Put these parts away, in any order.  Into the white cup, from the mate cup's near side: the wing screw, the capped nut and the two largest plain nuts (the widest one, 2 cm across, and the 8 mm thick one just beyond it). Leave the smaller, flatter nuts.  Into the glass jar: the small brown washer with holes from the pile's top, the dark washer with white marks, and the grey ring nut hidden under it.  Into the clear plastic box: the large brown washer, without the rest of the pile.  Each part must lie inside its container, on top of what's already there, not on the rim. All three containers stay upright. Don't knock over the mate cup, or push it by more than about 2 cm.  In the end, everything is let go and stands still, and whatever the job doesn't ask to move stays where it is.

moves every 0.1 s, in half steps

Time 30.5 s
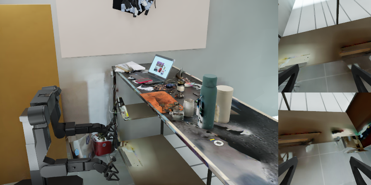C520 R464792623583556500511483402099e349765602 L446791765581554524518516403100e329765752

R495460505499494504500 L496466501498500500460
R492420513499488510500 L494430499498502502460
R501374510496486503500 L496382501499502496460
R505364509496484499500 L493360509499500494476
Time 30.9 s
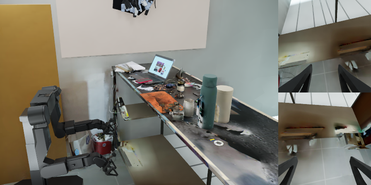C520 R461784625575566504519484403099e350764600 L444783764578558521516514402049e329765752

R506364513496484497500 L492350511499500492492
R501372510496486501500 L497346508499502492500
R500374514498486502500 L501340508501502490500
R502372512496486499500 L501338510501502490500
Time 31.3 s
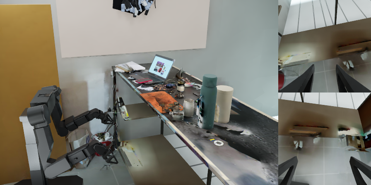C520 R460763628570571511531485406099e359761596 L441760765577561520516512402040e332763757

R501374510496484501500 L495344507499502492500
R499376510496484501500 L495346507501500492500
R499376508494486501500 L493348505501502492500
R498380512496486501500e603348344 L493350505499502492500
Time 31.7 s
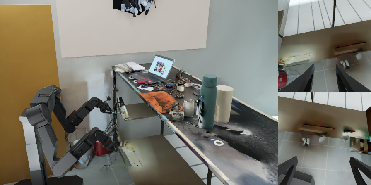C520 R458738634561576522543492410099e376749587 L439731766576563517515508401040e346754767

R496384499486484502500 L490350511501500492500
R493388491479484503500 L491352507501500492500e521258765
R490388517491484505500e572318427 L478362515518504502500e513216740
R488392519491482505500 L479358507514504502500
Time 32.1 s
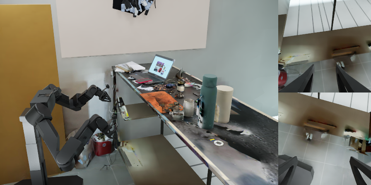C520 R456718635553582524553490416099e393712563 L438704769577562515517503401040e353717802

R493388505490484503500 L482362500508504497500
R495392507494486503500e527352479 L485374494504506499500
R496394503493488505500 L482376502504502501500e490338529
R500394498493490507500 L481368510502498498500e480344517
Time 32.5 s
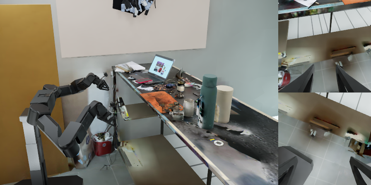C520 R453699639545585527563491423099e399686559 L435683767577563511513502401040e355686811

R504394503495492507500e502368500 L484370514502498498500
R504392501495492505500 L488378517
R504392497495492505500 L489376521498494500500
R504396501497492510500e478376515 L487372522496494499500
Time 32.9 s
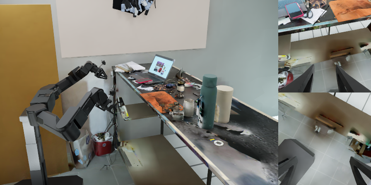C520 R451679641535589530572495430099e399662561 L433658767577563510511503401040e351661811

R503392504497492508500e474372525 L487372522496494499500
R507388509495492505500 L489376519496494501500
R507416511497494504500 L495422509
R509444507498498502500 L499470508
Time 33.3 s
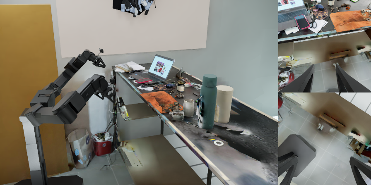C520 R450659643528591530577498436099e394640565 L430634769578562510512500401040e344643808

R503468504499498504500e485452518 L503510506e482482496
R503472504498498502500 L501510506e476478495
R501470506 L493496509
R501476508500498500500 L495492507
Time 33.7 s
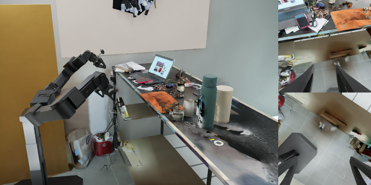C520 R450655643524592530578500437099e391633568 L431636769577563511513502401040e342640807

R499474508500496500500e484460516 L497502504
R499474506e480456517 L499504504e473476492
R504474503496500499500 Le469470492
R501482506 L497492510
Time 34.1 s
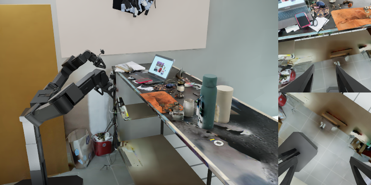C520 R449652643523592530579501438099e389628569 L430636769576564511513501401040e340637806

R503490506
R499492504e493484509 L502504498
R499492504e491484507 L502504500
R501490504
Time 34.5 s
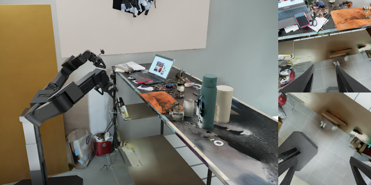C520 R449651643522593530579501438099e388627570 L430636769576564510513501401040e339637806

R501492506
R499494506
R499494504
R500496502
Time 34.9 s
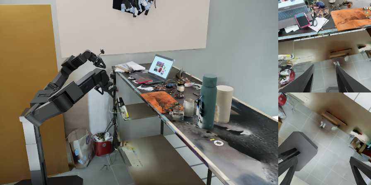C520 R450651643522593530579501438099e388626571 L430636769576564511513501401040e339636806

R500496502
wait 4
B505499501
B510499501
B514498500
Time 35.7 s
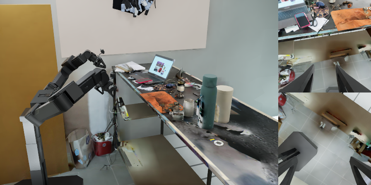C520 R450650644523593530579500439099e389626571 L431636769576564511513501401040e340636806

B518498500
B520498500
B520497500
B520497500
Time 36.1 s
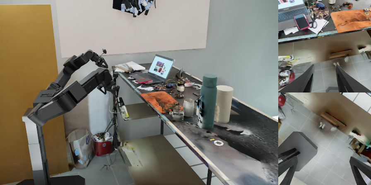C520 R455650644523593530579500439099e393626571 L435636770576564511513501401040e344636806

B520497500
B520497500
B520497500
B520497500
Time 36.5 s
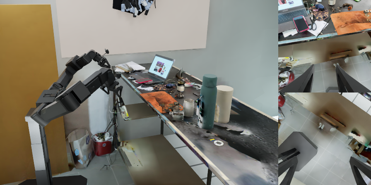C520 R460650644523593530579500439099e398626571 L440636770576564511513501401040e349636806

B520497500
B520498500
B520498500
B520498500
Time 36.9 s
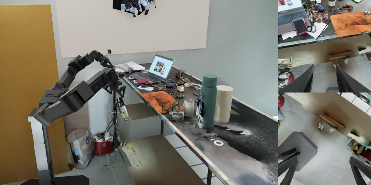C520 R464650644523593530579500439099e403626571 L444636770576564511513501401040e353636806

B520497500
B520497500
B520497500
B520497500
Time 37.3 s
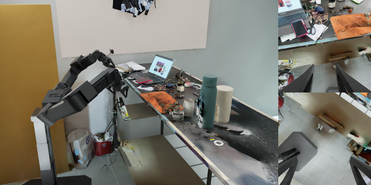C520 R469650644523593530579500439099e408626571 L450636770576564511513501401040e358636806

B520497500
B520497500
B520497500
B521497500
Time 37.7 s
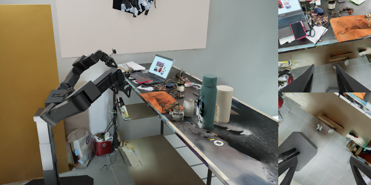C520 R473650644523593530579500439099e412626572 L454636770576564511513501401040e363636806

B521497500
B521497500
B520497500
B520497500
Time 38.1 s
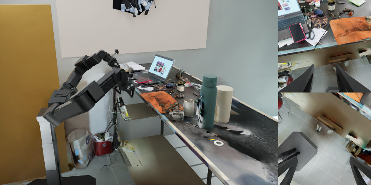C520 R479650644523593530579500439099e418626572 L460636770576564511513501401040e368636806

B520498500
B520498500
B520498500
B520497500
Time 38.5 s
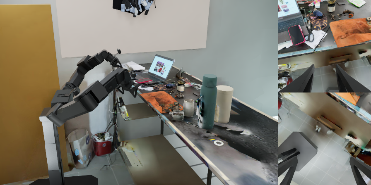C520 R483650645523593530579500439099e422626572 L464636770576564511513501401040e373636807

B520497500
B520497500
B520497500
B520497500
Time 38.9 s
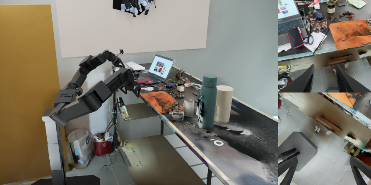C520 R489650645523593530579500439099e427626572 L469636770576564511513501401040e378636807

B520497500
B520497500
B520497500
B520497500
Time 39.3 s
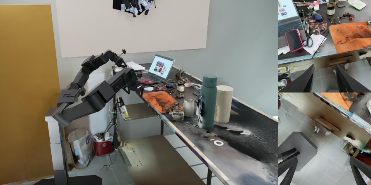C520 R493650645523593530579500439099e432626572 L474636771576564511513501401040e382636807

B520497500
B520497500
B520498500
B520498500
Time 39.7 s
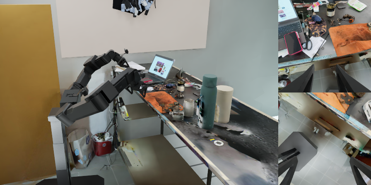C520 R498650645523593530579500439099e437626572 L478636771576564511513501401040e387636807

B520498500
B520497500
B520497500
B520497500
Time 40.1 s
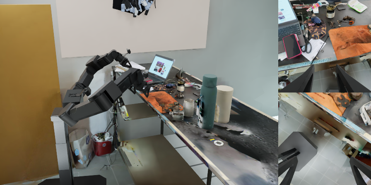C520 R503650645523593530579500439099e442626572 L484636771576564511513501401040e392636807

B520497500
B520497500
B520497500
B520497500
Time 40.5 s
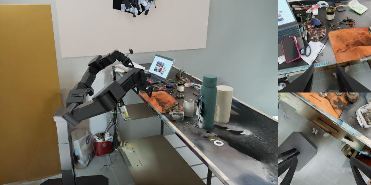C520 R508650645523593530579500439099e447626572 L489636771576564511513501401040e397636807

B520497500
B520497500
B520497500
B520497500
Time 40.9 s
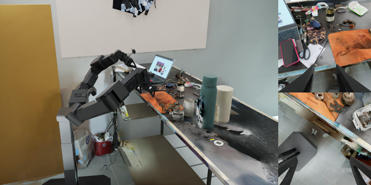C520 R513650645523593530579500439099e452626572 L494636771576564511513501401040e402636807

B520498500
B520498500
B520498500
B520497500
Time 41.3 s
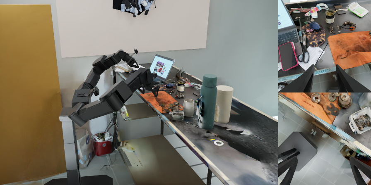C520 R517650645523593530579500439099e456626573 L498636771576564511513501401040e406636807

B520497500
B520497500
B520497500
B520497500
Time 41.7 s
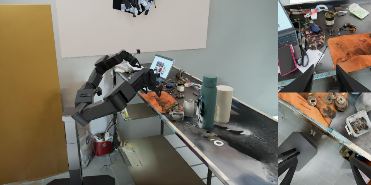C520 R523650645523593530579500439099e461626573 L503636771576564511513501401040e412636807

B521497500
B521497500
B521497500
B520497500
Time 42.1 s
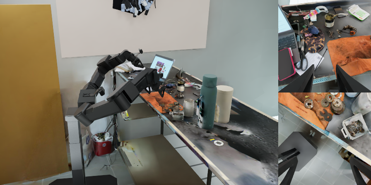C520 R528650646523593530579500439099e466626573 L508636771576564511513501401040e417636807

B520497500
B520497500
B520498500
B520498500
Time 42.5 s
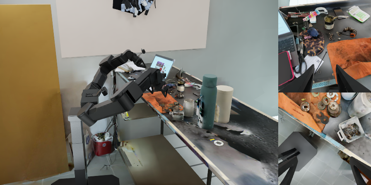C520 R532650646523593530579500439099e471626573 L513636771576564511513501401040e422636808

B520498500
B520497500
B520497500
B520497500
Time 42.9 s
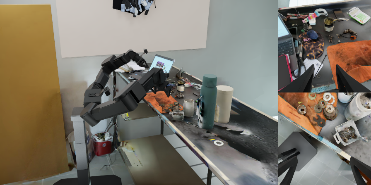C520 R537650646523593530579500439099e476626573 L518636772576564511513501401040e426636808

B520497500
B520497500
B520497500
B520497500
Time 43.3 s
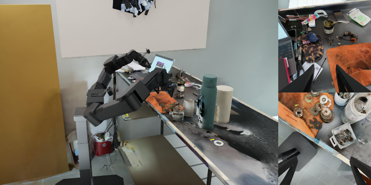C520 R542650646523593530579500439099e481626573 L523636772576564511513501401040e431636808

B520497500
B520497500
B520497500
B520497500
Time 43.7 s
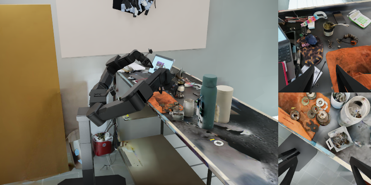C520 R547650646523593530579500439099e486626573 L528636772576564511513501401040e436636808

B520497500
B520498500
B520498500
B520498500
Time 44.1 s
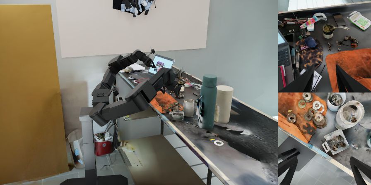C520 R552650646523593530579500439099e490626573 L532636772576564511513501401040e441636808

B520497500
B520497500
B520497500
B520497500
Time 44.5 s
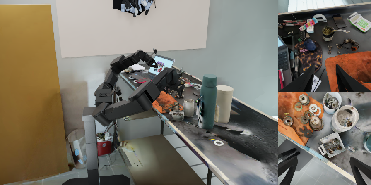C520 R556650646523593530579500439099e495626573 L537636772576564511513501401040e446636808

B520497500
B520497500
B520497500
B520497500
